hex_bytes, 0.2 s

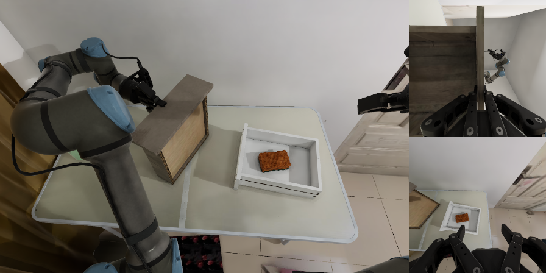R 374 416 349, 2 86 51, 100 -1 -4, 88. L -178 556 525, 83 -2 -55, -2 -100 1, 16. Camera 853, -5 82 57, 100 7 0

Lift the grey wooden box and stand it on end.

8008008008008008000007FC7EC8037DC7E67FAFFF
